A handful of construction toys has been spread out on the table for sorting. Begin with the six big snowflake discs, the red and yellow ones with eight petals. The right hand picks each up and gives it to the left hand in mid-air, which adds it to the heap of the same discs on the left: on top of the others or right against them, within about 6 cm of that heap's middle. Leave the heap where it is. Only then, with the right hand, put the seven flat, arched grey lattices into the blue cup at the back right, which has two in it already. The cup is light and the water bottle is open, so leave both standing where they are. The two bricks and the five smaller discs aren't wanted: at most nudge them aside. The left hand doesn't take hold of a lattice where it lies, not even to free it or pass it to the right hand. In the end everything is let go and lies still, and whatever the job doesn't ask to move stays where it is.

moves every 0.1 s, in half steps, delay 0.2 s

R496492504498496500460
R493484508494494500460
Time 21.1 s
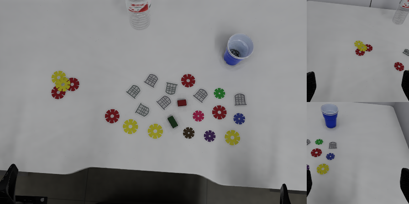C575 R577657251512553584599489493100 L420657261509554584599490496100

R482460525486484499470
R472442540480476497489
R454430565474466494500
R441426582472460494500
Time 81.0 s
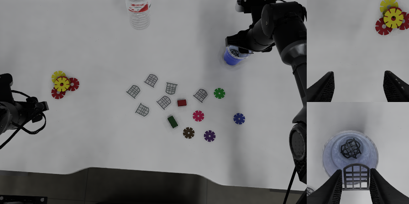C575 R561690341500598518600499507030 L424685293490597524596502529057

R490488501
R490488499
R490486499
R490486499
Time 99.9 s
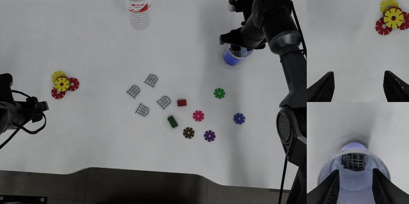C575 R559699344500600509600500509035 L424685293490597523596502529057

R498454498512500501500
R498424500520500503500
R453424481518486501512
R409438458510470501512
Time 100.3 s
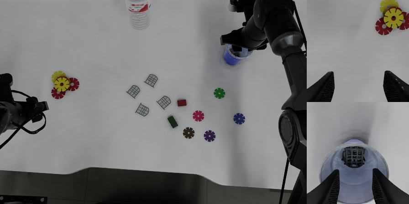C575 R560695343499599511600500509035 L424685293490597523596502529057

R370482436498456498507
R347516426492448497500
R347544420486448495500
R351556419486450495500
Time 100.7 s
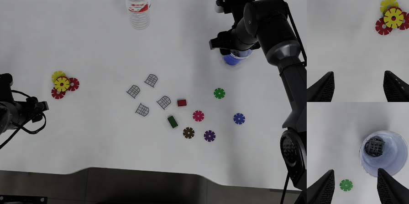C575 R546686337497599516597499524047 L424685293490597523596502529057

R358560415486450495500
R364568406486450493500
R384580411488456493500
R403586418490462493500
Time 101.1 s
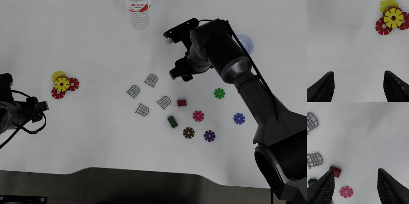C575 R522693323497600507586499552047 L424685293490597523596502529057

R443578448494478496500
R472568472496488498500
R491542491
R496524496
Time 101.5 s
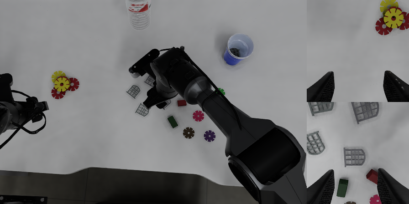C575 R508704311500600501574500567047 L424685293490597523596502529057

R496514496
R496512496
R496512496
R498512496
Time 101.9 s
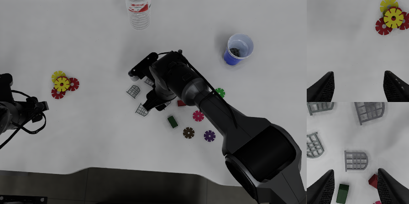C575 R507707311500600501573500568047 L424685293490597523596502529057

R498508496
R498504498
hold
hold
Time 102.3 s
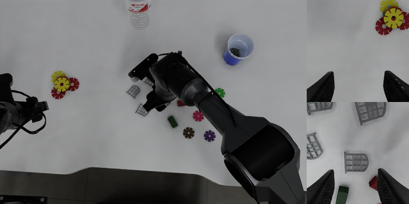C575 R508709311500600500573500568047 L424685293490597523596502529057

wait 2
R500516500
R500532502
R500546502
R502550500
R502538500
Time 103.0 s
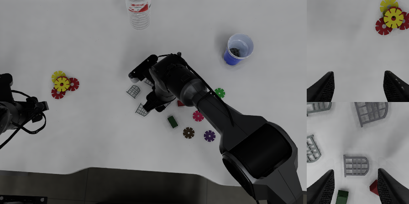C575 R507712311500600500573500568047 L424685293490597523596502529057

R502526500
R500514502500500500493
R500508502500500500493
R500510500500500500476
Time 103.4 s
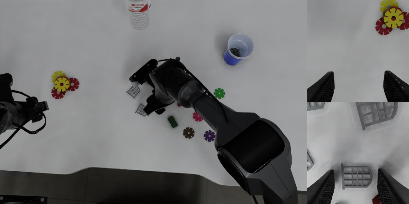C575 R507717310500600500573500568046 L424685293490597523596502529057

R502510500500500500479
R502510500500500500489
R502510498500500500489
R502492498500500500489
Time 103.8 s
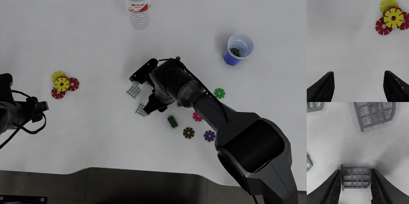C575 R507717311500600501573499568033 L424685293490597523596502529057

R502476498
R515436513500506500490
R528396526502512502490
R564378558506526504490
R600382584510540507490
R628398592512550507490
R640408587512554507490
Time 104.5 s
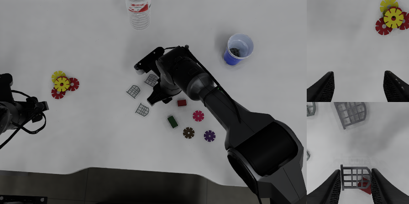C575 R513706317499600503578499563033 L424685293490597523596502529057

R645416579514554507490
R649422575514554507490
R645442569514552505490
R636460562514550505490
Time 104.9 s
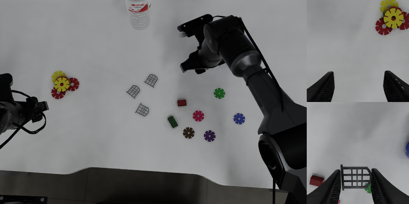C575 R536695332498599510592498538033 L424685293490597523596502529057

R601474544512538503490
R570482530508526503490
R537486520506516502490
R515484511504508502490
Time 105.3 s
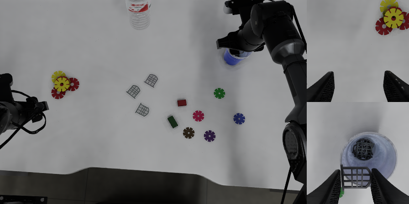C575 R557691341499599516599499514033 L424685293490597523596502529057

R504484508504504502490
R502482506
R502482506
R502482506
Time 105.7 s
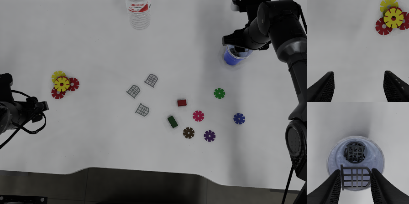C575 R559691342499599517599499511033 L424685293490597523596502529057

R502484504
R502488502
R502490498
R500492498
R500494498
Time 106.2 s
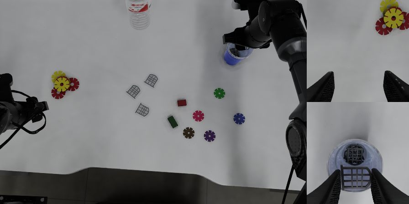C575 R560690343499598518600499510033 L424685293490597523596502529057

R500496498
hold
hold
hold
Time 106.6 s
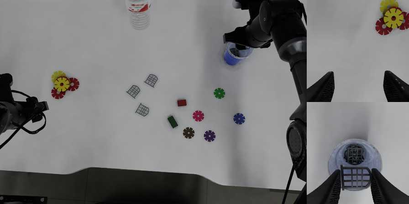C575 R560690343499598519600499509033 L424685293490597523596502529057

hold
R500506502498500500490
R500512502
R498528504492500499490
R496546506488500499490
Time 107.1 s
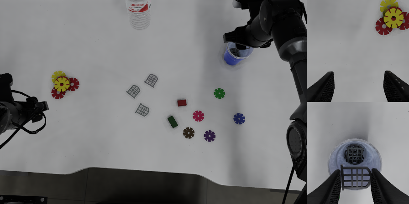C575 R560689343499598519600499509033 L424685293490597523596502529057

R498558504486500499490
R498560502486500499490
R498550500490500499490
R498538500494498498490
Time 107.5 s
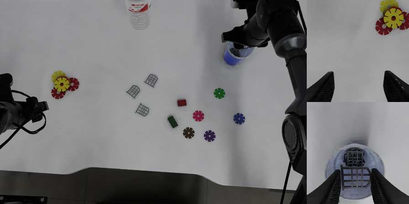C575 R559694344499599515600499509033 L424685293490597523596502529057

R498524498496498498514
R498516500498498500505
R498514500
R498514500
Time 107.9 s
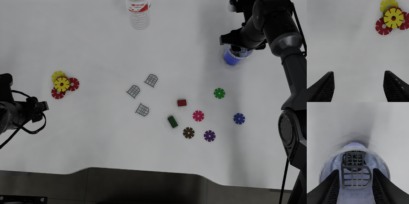C575 R559698344499599512600499509038 L424685293490597523596502529057

R500502500
R500486498502500500500
R498450498510500499500
R498420496516500501500
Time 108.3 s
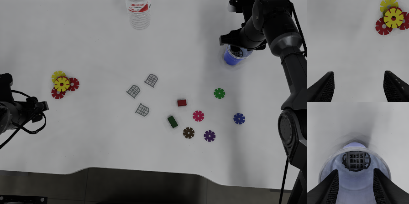C575 R559698344499599511600500509037 L424685293490597523596502529057

R447420487514514505507
R396438477507528512507
R352484467497538516500
R333516460491544517500
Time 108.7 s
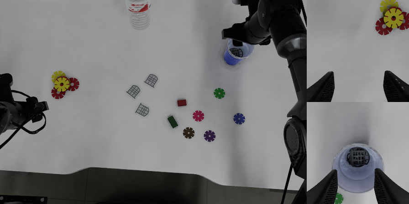C575 R556687344498598519600501504042 L424685293490597523596502529057

R335536462489546515500
R337552462489548515500
R343560456489546513500
R345560452489546511500
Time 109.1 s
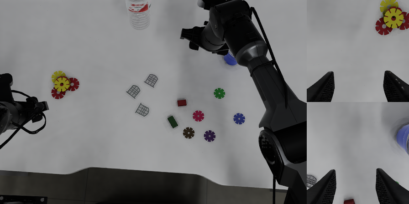C575 R530689339495598517598509480043 L424685293490597523596502529057

R365566452488542507500
R385574455488536505500
R432568468488522501500
R465558484492512499500
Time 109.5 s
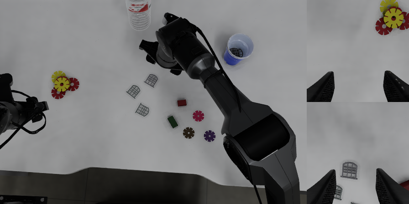C575 R506700331494599512589510456043 L424685293490597523596502529057

R490534497496504498500
R496514500
R496504502
R496502502
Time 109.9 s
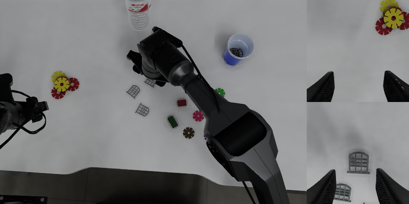C575 R500708327496600507586507450043 L424685293490597523596502529057

hold
R498504500
hold
hold
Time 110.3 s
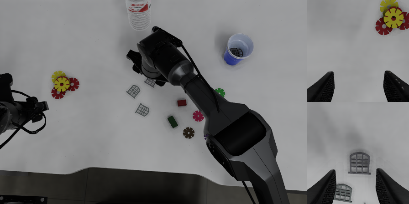C575 R499708327496600507586507450043 L424685293490597523596502529057

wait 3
R502510502498500498500
R502520502
R504538500494500494500
R504550498489500491500
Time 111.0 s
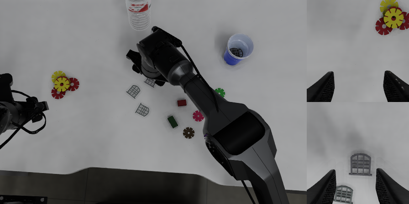C575 R499709328495600507586508449043 L424685293490597523596502529057

R504544498490500493500
R508532494492500493500
R508520494494500494500
R506514494496500496500
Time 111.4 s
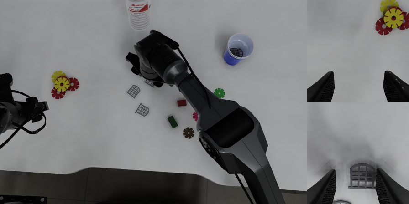C575 R499716328498600504586504449043 L424685293490597523596502529057

R508514494496500496494
R508514494496500496494
R508514494496500496479
R506514494496498496482
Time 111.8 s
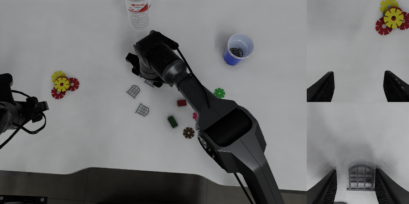C575 R499717328498600503586503449040 L424685293490597523596502529057

R506514494496498496491
R505514492496500496492
R506500494500500498492
R506486494502500500490
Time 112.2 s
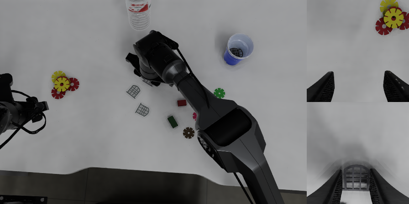C575 R499717328499600503586503449029 L424685293490597523596502529057

R514452499506496504490
R520420505512494507490
R554396529518484507490
R585384551522474507490
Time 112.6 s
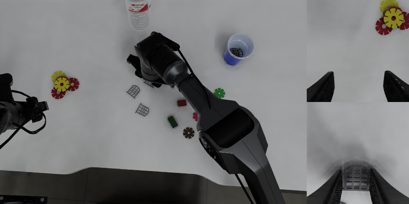C575 R500716327499600503586502450029 L424685293490597523596502529057

R618398559520464501490
R636414556518460497490
R643424545516456493490
R645426537515456491490
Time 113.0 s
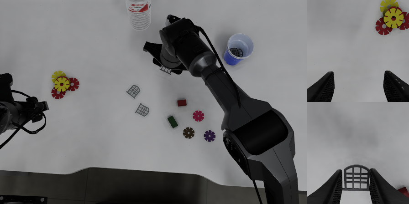C575 R514701333495599510592508462029 L424685293490597523596502529057

R646436531515454489490
R650446527515454487490
R640464523511456487490
R626476520509460487490
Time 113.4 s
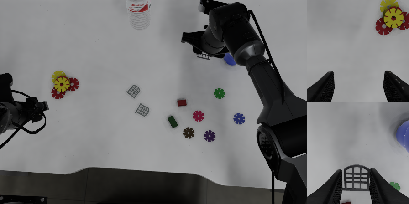C575 R537693339496599514599506485029 L424685293490597523596502529057

R589482514509470489490
R561484510508478494490
R531480508508488496490
R512478507508492497490
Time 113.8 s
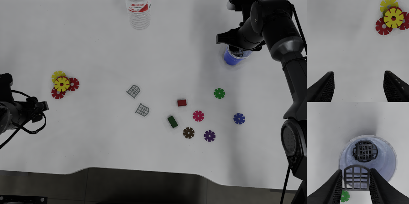C575 R557692342499599515600501504029 L424685293490597523596502529057

R502478506508496499490
R502478506506496500490
R502478504506498500490
R502476504506498500490
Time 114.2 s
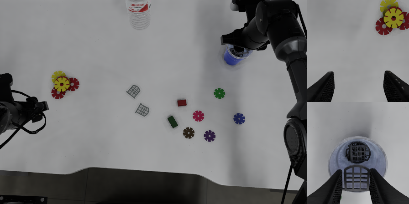C575 R559692342499599516600500508029 L424685293490597523596502529057

R502480504
R502486504
R502494502
hold
